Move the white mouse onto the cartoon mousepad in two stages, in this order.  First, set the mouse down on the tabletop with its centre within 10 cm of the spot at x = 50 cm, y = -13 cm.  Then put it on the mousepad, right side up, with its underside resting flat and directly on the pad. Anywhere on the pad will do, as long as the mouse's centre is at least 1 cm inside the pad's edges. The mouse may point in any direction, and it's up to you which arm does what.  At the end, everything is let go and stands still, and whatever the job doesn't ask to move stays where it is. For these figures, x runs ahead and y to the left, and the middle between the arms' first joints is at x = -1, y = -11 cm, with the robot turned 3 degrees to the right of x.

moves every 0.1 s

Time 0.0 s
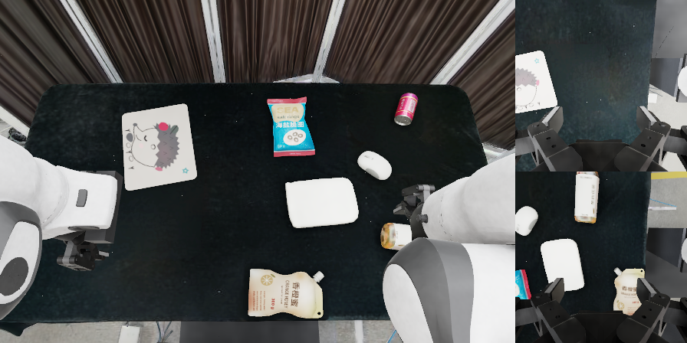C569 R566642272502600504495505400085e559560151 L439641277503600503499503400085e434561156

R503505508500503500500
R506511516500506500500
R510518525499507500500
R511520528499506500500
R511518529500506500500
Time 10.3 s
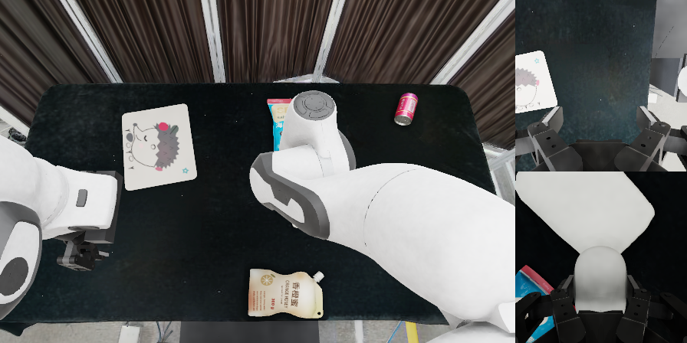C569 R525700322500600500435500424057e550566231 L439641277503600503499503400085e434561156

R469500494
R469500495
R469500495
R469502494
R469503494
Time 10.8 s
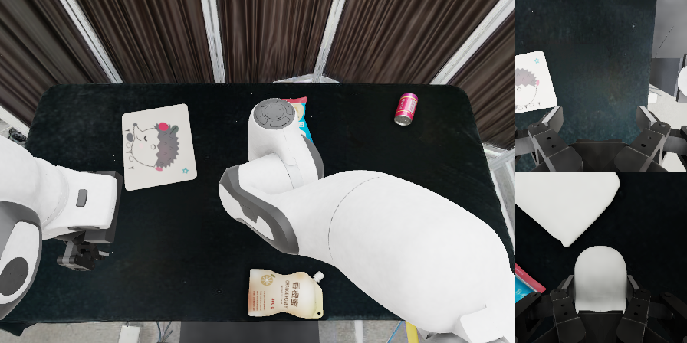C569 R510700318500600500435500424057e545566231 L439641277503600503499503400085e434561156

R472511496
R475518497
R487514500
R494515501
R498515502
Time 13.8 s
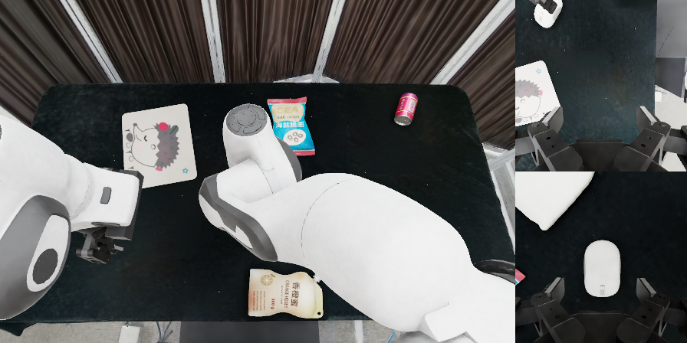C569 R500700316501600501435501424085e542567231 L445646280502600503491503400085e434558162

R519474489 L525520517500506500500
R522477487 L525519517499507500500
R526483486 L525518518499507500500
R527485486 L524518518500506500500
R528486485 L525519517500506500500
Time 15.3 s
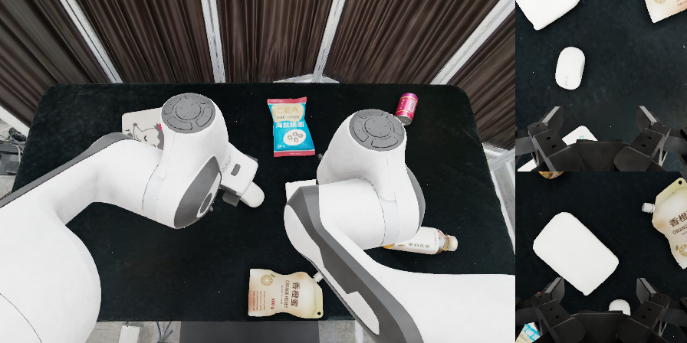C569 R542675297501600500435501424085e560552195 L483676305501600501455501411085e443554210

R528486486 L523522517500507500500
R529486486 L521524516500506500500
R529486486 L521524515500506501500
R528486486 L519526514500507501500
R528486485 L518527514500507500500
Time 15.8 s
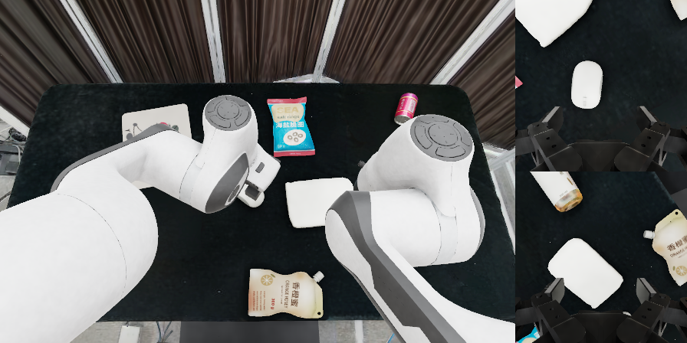C569 R557667290501600500435501424085e563552184 L494689312501600500444501417085e449559226

R516492491 L510517508500503500500
R505498496 L506516506500503500500
R497502500 L506516505500504501500
L508522505500504500500
L505515504
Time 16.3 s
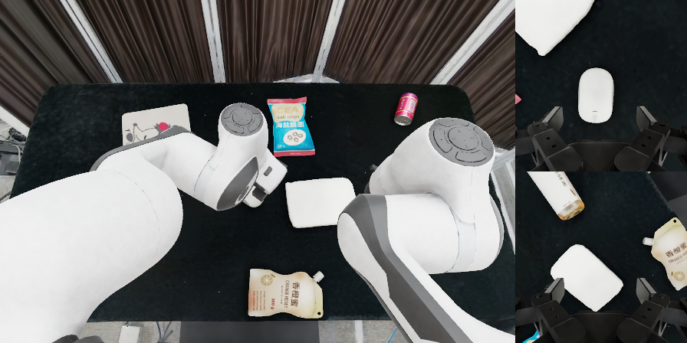C569 R560666288501600500435501424085e564552180 L498699315501600500439501421085e452564234

L501508503500502500500
L500507501
L500511501499502500500
L501512502
L501509502500502500500
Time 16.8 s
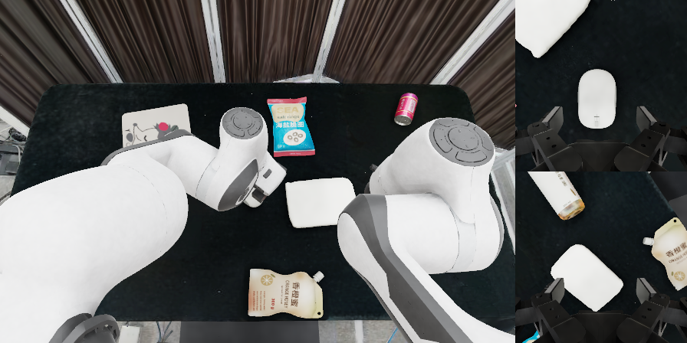C569 R560666288501600500435501424085e564552180 L498703315501600499436500423085e452566237

L501507501
L501508501500502500500
L501508501
L500506502
L500502502
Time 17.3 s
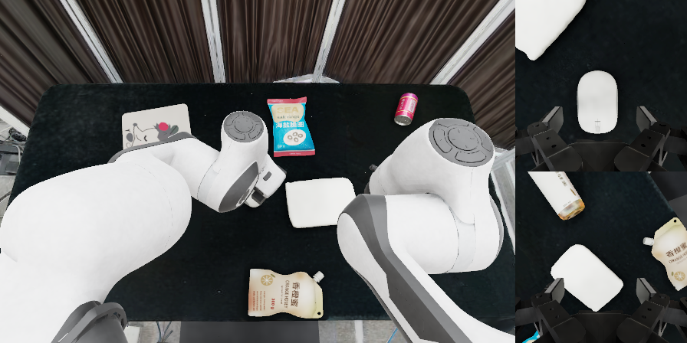C569 R560666288501600500435501424085e564552180 L498705315501600499435500424085e453568239

hold
hold
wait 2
L500511501
L499521502
L500526503501499501500
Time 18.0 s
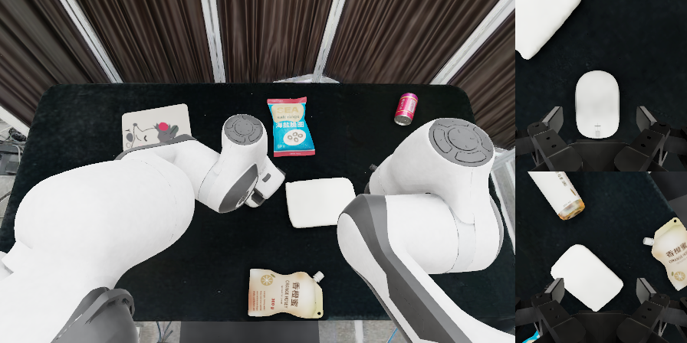C569 R560666288501600500435501424085e564552180 L498711316501600499435500424085e454570242

L500523503
L501513502
L500510502
L499507502
L501505501
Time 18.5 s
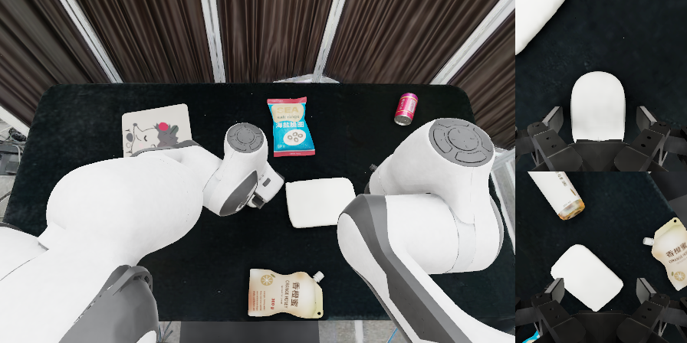C569 R560666288501600500435501424085e564552180 L498717316500600500435500424085e456574246

L501502501500500500460
L500500501500500500460
L500500501500500500460
L500500500500500500460
L500500500500500500460
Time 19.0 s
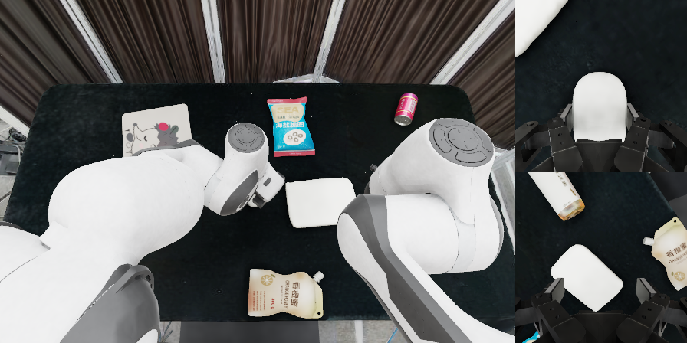C569 R560666288501600500435501424085e564552180 L498717317500600500435500424057e456574246

L499501499500500500460
L499501499500500500460
L499501499500500500460
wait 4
L499492499
L499483499
L496474502
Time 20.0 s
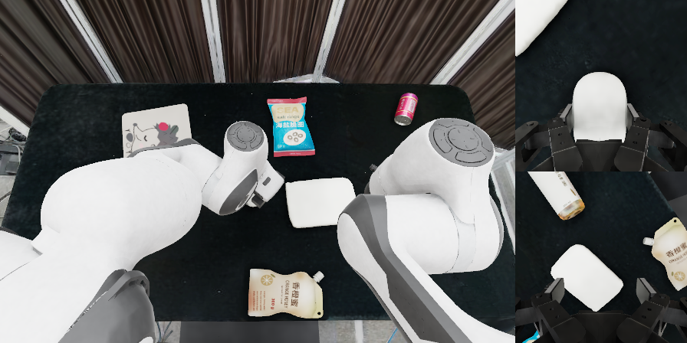C569 R560666288501600500435501424085e564552180 L498716316500600500435500424057e455573245

L495471504
L489478506
L485483508
L490490506
L498495502
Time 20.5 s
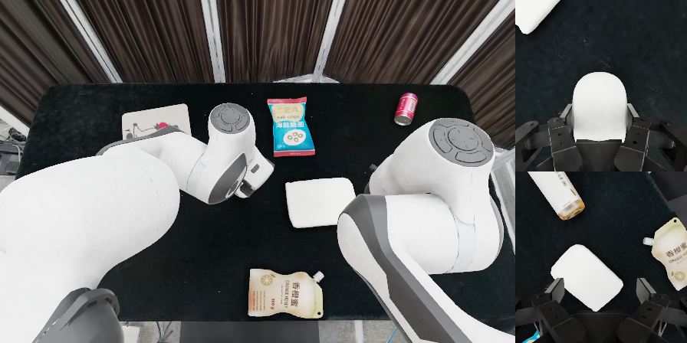C569 R560666288501600500435501424085e564552180 L492706320500600500435500424057e451568240

L505498498
L504498499
L501498502
L501498502
L502498501
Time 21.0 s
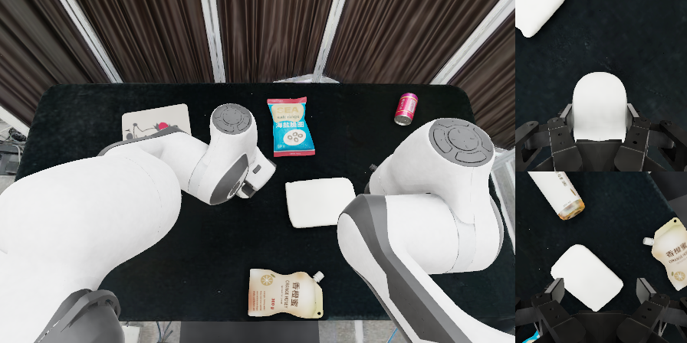C569 R560666288501600500435501424085e564552180 L492705319500600500435500424057e451568240

hold
hold
hold
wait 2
L489500505
L478500511
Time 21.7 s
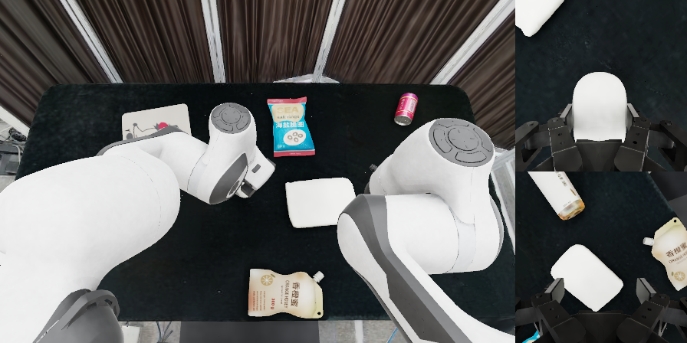C569 R560666288501600500435501424085e564552180 L490705321500600500435500424057e451568240

L469500517
L469500517
L473501516
L472502517
L470502518
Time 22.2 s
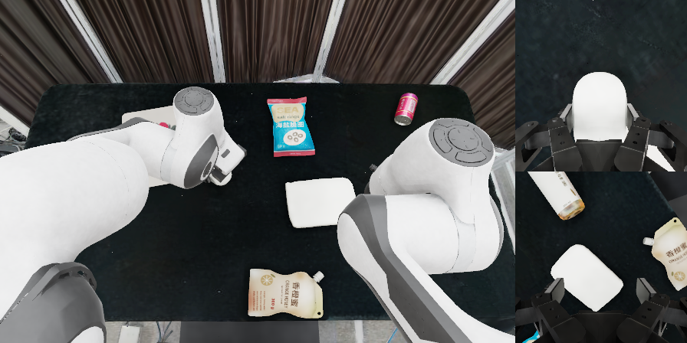C569 R560666288501600500435501424085e564552180 L474705329500600500435500424057e446569243

L470501517
L471501516
L472501517
L471502517
L470502517
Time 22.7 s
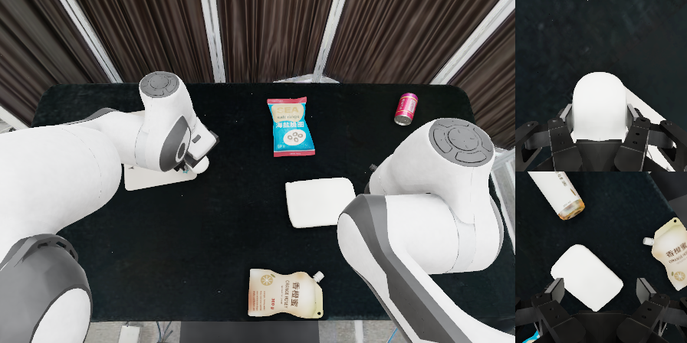C569 R560666288501600500435501424085e564552180 L458705338500600500435500424057e441571246

L471501517
L471501518
L471502518
L470502517
L471504517
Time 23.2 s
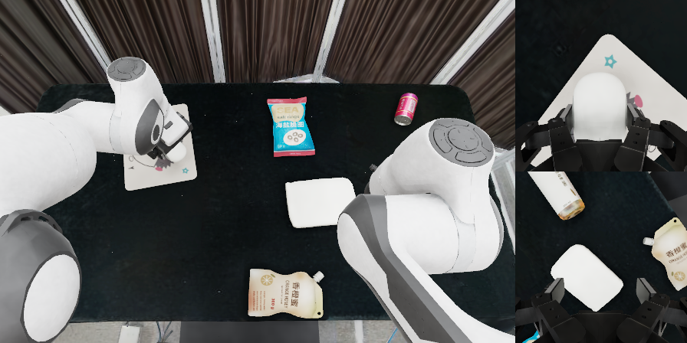C569 R560666288501600500435501424085e564552180 L442705346500600500435500424057e435575250

L473506516
L484506510
L488510508
L490512507
L486514509
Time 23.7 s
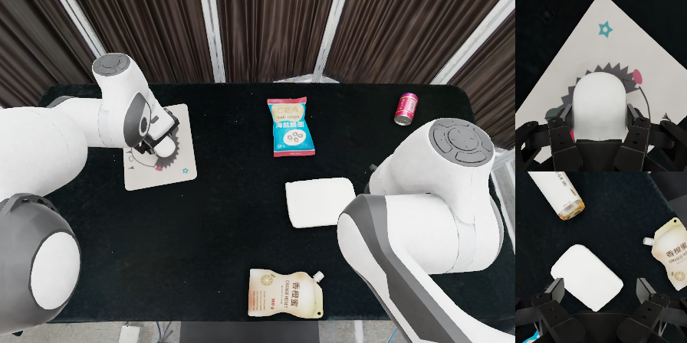C569 R560666288501600500435501424085e564552180 L434709351500600500435500424057e432579254

L489511507
L496508504
L499508502
L498511502
L497510502
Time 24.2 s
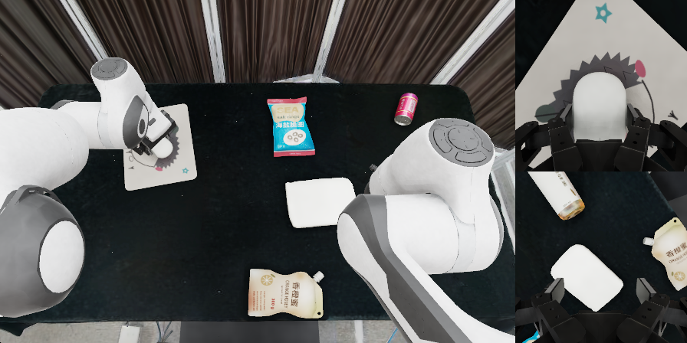C569 R560666288501600500435501424085e564552180 L431714352500600500435500424057e431583257

L498508502
L499507502
L499508502
L499507502
L499504501
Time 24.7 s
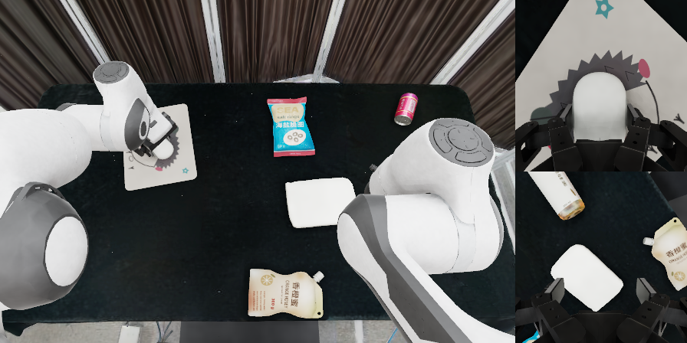C569 R560666288501600500435501424085e564552180 L431717353500600500435500424057e431584258

L499502501
L499502501
L499502501
L499502501
L499502501
L499502501
L499502501
L499502501
L499502501
L499502501
L499502501
L499502501
L499502501500500500528
L499502501500499500528
L499501501500500500528
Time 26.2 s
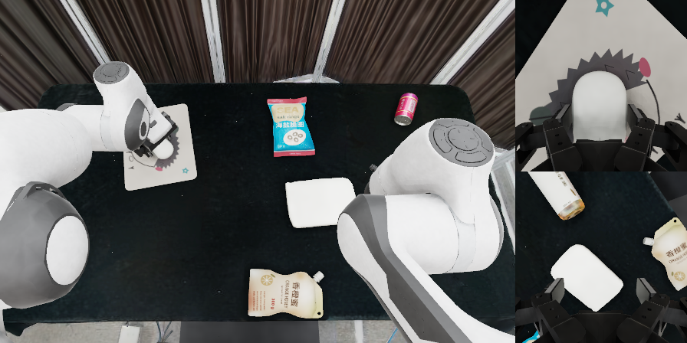C569 R560666288501600500435501424085e564552180 L431717353500600500435500424068e431584258

L500498500500500500521
L501483499500500500513
L501471499
L501458496
L501455494
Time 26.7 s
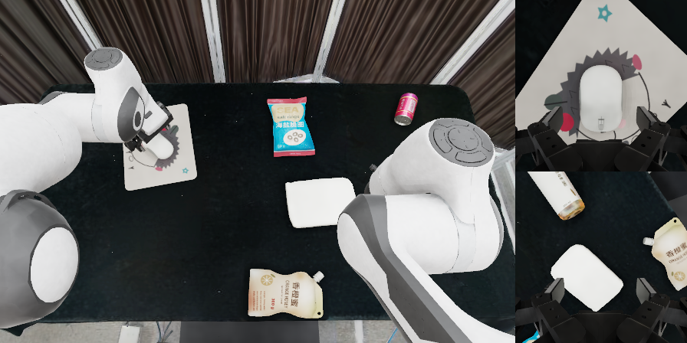C569 R560666288501600500435501424085e564552180 L431705354500600501435500424085e431579254

L501456489
L501456486
L502459480
L502460477
L502478483
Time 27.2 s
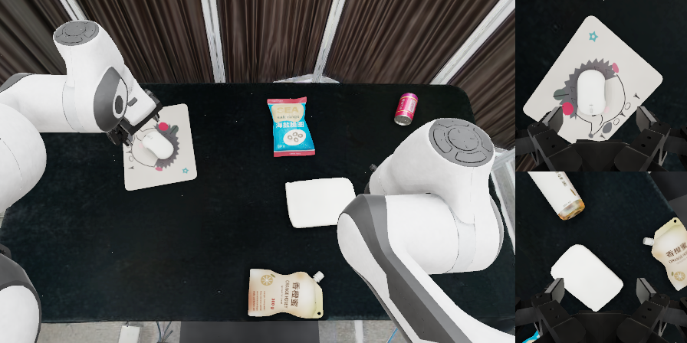C569 R560666288501600500435501424085e564552180 L431685347500600500435500424085e432568242

L502493493
L502505499
L501502500
L501497499
L501497498
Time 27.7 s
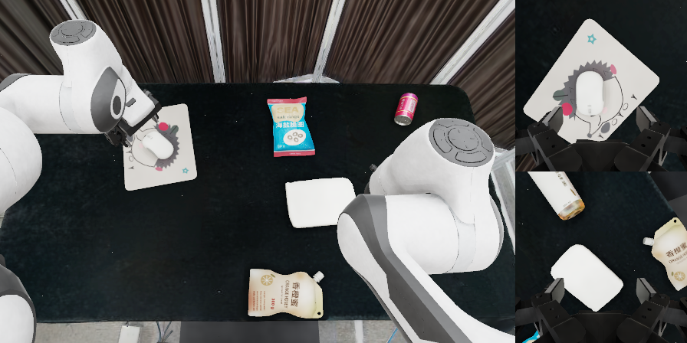C569 R560666288501600500435501424085e564552180 L431683346500600500435500424085e432567240

L501500498
hold
hold
hold
hold
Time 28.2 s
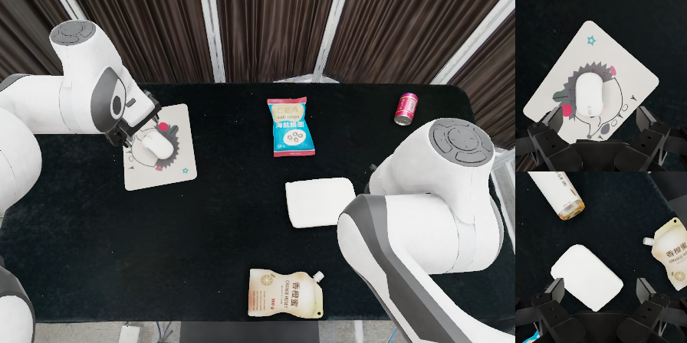C569 R560666288501600500435501424085e564552180 L431683346500600500435500424085e432566240

hold
hold
hold
hold
hold
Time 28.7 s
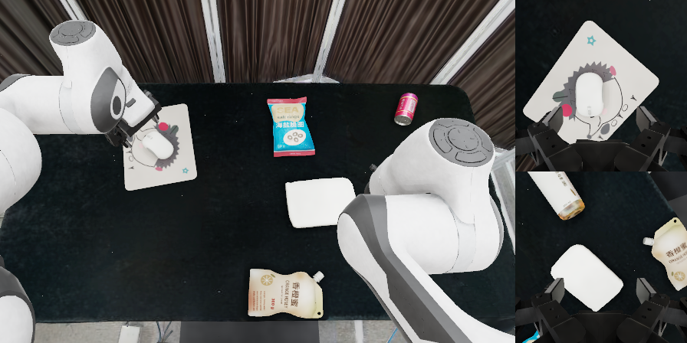C569 R560666288501600500435501424085e564552180 L431683346500600500435500424085e432566240

hold
hold
hold
hold
hold
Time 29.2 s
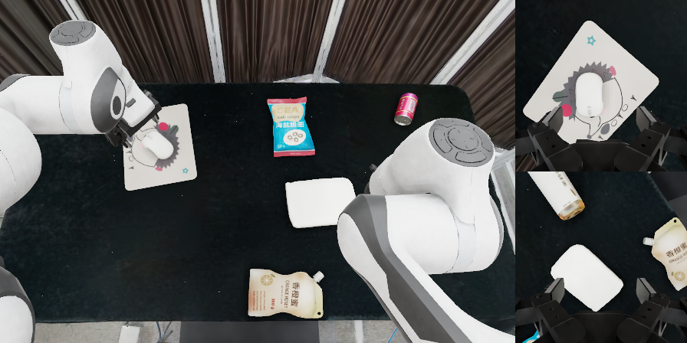C569 R560666288501600500435501424085e564552180 L431683346500600500435500424085e432566240

done
